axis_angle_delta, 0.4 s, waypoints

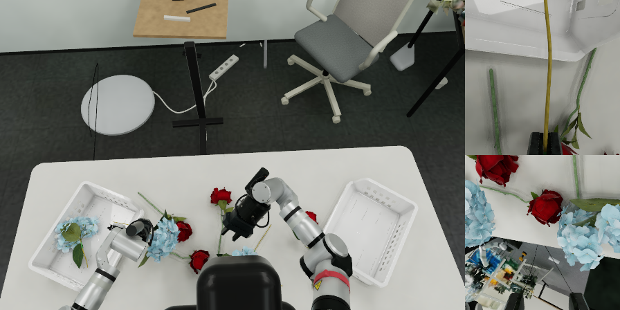R 339 -13 230, -40 57 -72, -37 -82 -44, 36. L 392 316 126, 40 1 -92, 88 -28 39, 0. Camera 44 -10 1417, 46 -2 -89, -4 -100 0

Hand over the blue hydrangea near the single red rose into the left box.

right position: 0.0 0.0 0.0; rotation: 0.11 0.72 -0.68 0.1; gripper: 3.5
left position: 1.9 14.1 -1.3; rotation: 0.35 -0.22 0.91 29.5; gripper: 0.0
